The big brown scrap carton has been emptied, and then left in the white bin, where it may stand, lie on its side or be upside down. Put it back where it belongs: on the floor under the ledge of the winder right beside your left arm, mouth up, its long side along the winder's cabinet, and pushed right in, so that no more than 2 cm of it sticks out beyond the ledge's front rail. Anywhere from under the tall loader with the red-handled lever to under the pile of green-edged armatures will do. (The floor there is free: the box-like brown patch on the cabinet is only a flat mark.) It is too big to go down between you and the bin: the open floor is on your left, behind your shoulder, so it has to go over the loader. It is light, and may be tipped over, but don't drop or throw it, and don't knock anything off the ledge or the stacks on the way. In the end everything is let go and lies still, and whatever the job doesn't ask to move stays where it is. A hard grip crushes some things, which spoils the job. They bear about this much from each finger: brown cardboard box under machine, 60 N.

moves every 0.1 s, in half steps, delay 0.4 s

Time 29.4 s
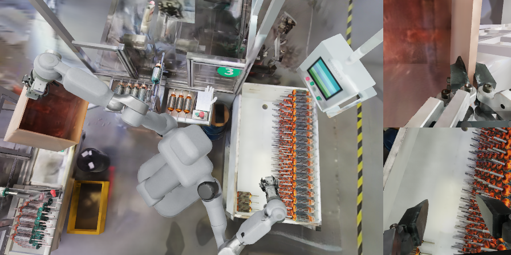C576 R621863263515583554593469522059e552841164 L316750356429570495430430512006e442739326

L498492492
L499494494
L499496497
L498496499
L498496499
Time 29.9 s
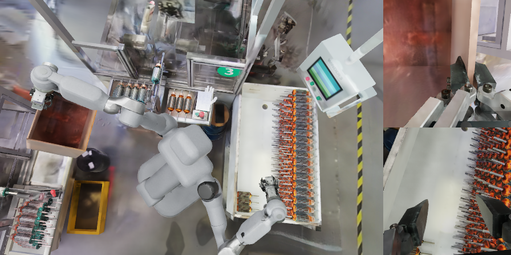C576 R621863263515583554593469522059e552841164 L317771349443582493418445515006e440740325

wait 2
L508530488497502491495
L514564476495506482495
L525618462492510468495
L536650457492512461495e485504512
L543666456493514457495e482504527
L545660450489512459495
L544658455490514460495
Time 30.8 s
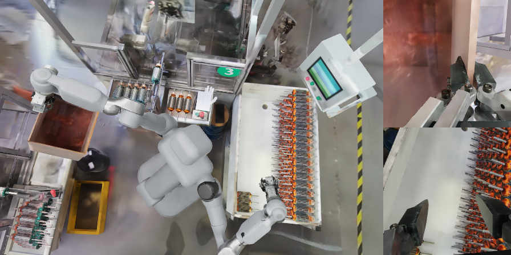C576 R621863263515583554593469522059e552841164 L318775347447584493416449518005e439740324

L546664466494518458495e454518520
L546668473498520460495e449522531
L544664466497518465495
L546662473501520465495
L547666483504524464495e431542500
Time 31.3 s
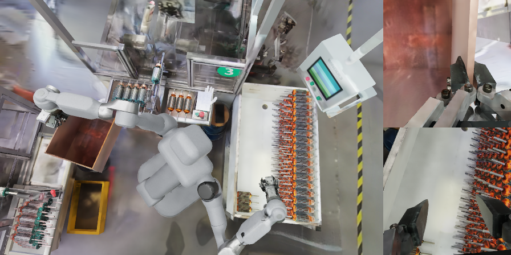C576 R621863263515583554593469522059e552841164 L327812337476597491408480533005e433742324

L548668489506524468495e430548502
L549666487507522471495
L553664492510522473495
L552664501512522474495
L551664507512518479495
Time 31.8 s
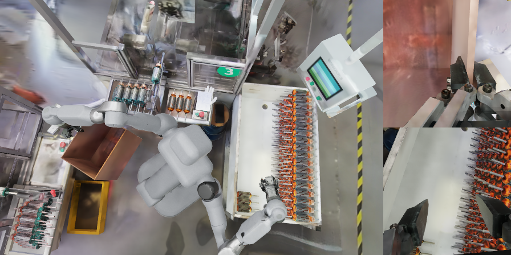C576 R621863263515583554593469522059e552841164 L337856332506600495416507553005e417751326

L548664510512518482495e434594444
L543664519514516485495e440604439
L534664532517512489495
L518660545516508498495
L510658543514504504495
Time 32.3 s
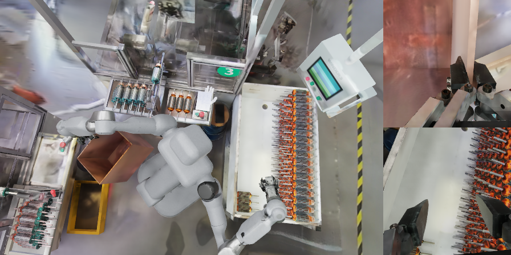C576 R621863263515583554593469522059e552841164 L346895330522597501429515569005e400768320

L498654554515496510495e465612472
L495652559514492512495e472616477
L492648574515482517495
L492646581514476519495
L507646577512468518495
